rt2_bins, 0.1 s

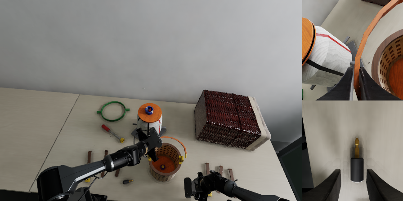R 90 -211 33, -1 9 -100, 100 -7 -2, 31. L 270 25 229, 66 -39 -64, -72 -56 -40, 7. Camera -111 36 962, 66 2 -75, 6 -100 3

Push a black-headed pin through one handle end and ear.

0 128 128 125 128 128 128 180 128 128 128 128 128 128 255
